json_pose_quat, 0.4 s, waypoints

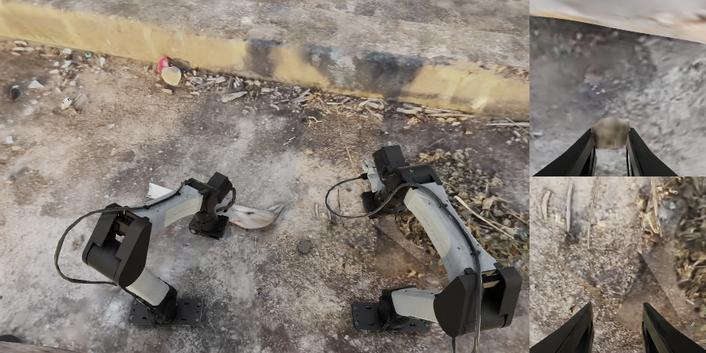R 249 -272 174, 24 -1 -97, 22 -97 6, 39. L 218 198 49, -2 1 -100, -25 -97 0, 26. Camera -166 5 941, 56 4 -83, 3 -100 -3
{"right": {"position": [0.249, -0.272, 0.174], "rotation": [0.017, 0.986, 0.113, 0.120], "gripper": 0.039}, "left": {"position": [0.218, 0.198, 0.049], "rotation": [0.003, -0.992, 0.125, 0.012], "gripper": 0.026}}

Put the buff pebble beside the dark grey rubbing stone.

{"right": {"position": [0.264, -0.316, 0.203], "rotation": [0.001, 0.986, 0.003, 0.165], "gripper": 0.098}, "left": {"position": [0.194, 0.075, 0.057], "rotation": [0.001, -0.985, 0.174, 0.007], "gripper": 0.000}}
